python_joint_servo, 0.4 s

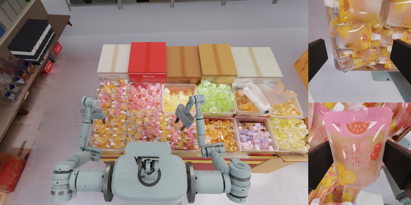R joints 140 -90 -98 -80 21 130 77, 452 -195 240, -14 16 -98, -85 -52 3, 68. L joints -119 -86 104 -112 -11 133 -18, 466 415 270, 1 1 -100, -1 -100 -1, 88. Camera -129 -34 1527, 52 2 -85, 2 -100 -2
right.servo_j([2.452, -1.566, -1.710, -1.391, 0.363, 2.261, 1.337])
right.gripper.move(0.068)
left.servo_j([-2.076, -1.506, 1.812, -1.958, -0.190, 2.321, -0.323])
left.gripper.move(0.088)

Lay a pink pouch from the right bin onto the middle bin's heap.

right.servo_j([2.467, -1.570, -1.704, -1.395, 0.365, 2.288, 1.343])
right.gripper.move(0.060)
left.servo_j([-2.073, -1.509, 1.816, -1.959, -0.188, 2.321, -0.324])
